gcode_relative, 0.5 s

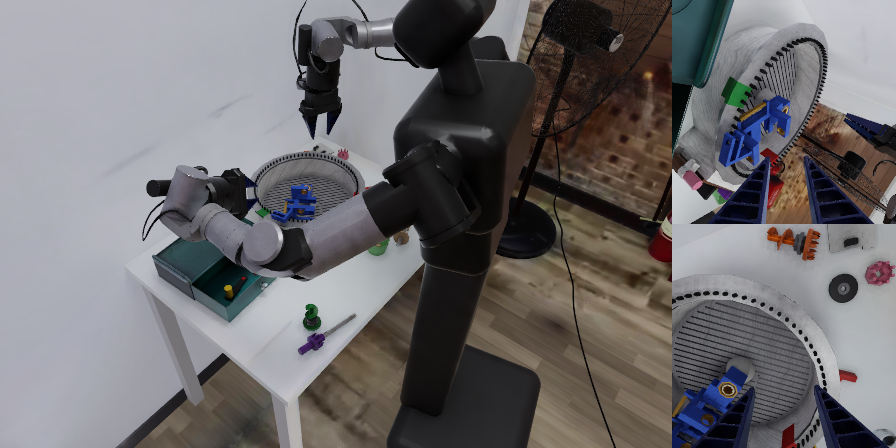R 438 -243 204, 11 2 -99, -49 -87 -7, 50. L 463 69 206, 4 -82 -57, 34 -53 78, 31. Camera -151 858 1044, 31 -65 -70, -90 -44 1

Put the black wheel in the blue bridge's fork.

T1 G91 G1 X2.1 Y-17.7 Z-7.9 A1.4 B1.2 C-20.6 S54.8
T2 G91 G1 X0.0 Y0.0 Z0.0 A0.0 B0.0 C0.0 S30.0
